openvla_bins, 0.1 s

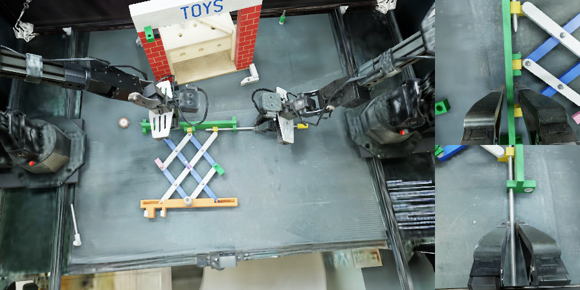R 109 -52 862, -70 25 67, -4 -95 31, 5. L -112 -60 848, 35 29 89, 3 95 -32, 9. Camera 818, -1 -32 -95

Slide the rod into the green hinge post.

126 128 128 128 128 128 0 128 128 128 128 128 128 0
